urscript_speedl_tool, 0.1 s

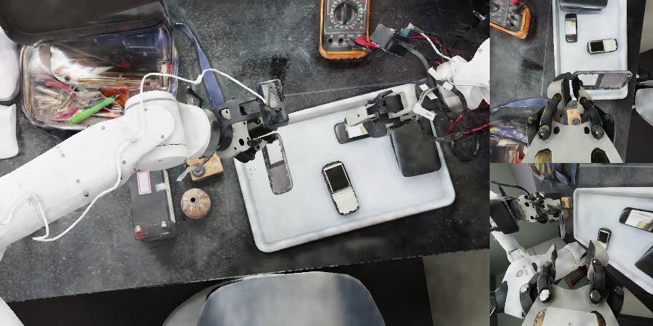R 185 966 247, -77 62 -15, 60 79 15, 58. L 36 1023 236, 67 73 15, 23 -1 -97, 1. Camera 1148, 0 98 18, 100 0 0

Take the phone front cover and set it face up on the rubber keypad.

speedl(in_tool([-0.004, -0.074, 0.093, 0.60, 0.02, 0.03]), a=5) # right
rq_move(132) # right
speedl(in_tool([0.030, -0.017, -0.060, -0.02, 0.69, 0.07]), a=5) # left
rq_move(254) # left
